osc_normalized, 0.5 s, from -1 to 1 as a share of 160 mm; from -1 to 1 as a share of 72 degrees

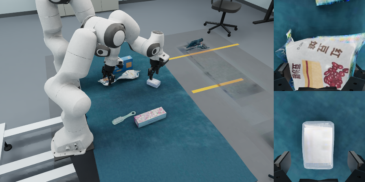R 583 53 81, 0 0 -100, -82 -58 0, 79. L 262 175 29, -26 1 -97, 24 -97 -8, 71. Camera 49 -974 934, 28 70 -66, 93 -36 1

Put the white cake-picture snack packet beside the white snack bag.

[-0.002, 0.001, -0.323, 0.002, -0.001, 0.002, -0.78, 0.003, -0.003, -0.009, -0.001, 0.000, -0.003, -0.99]
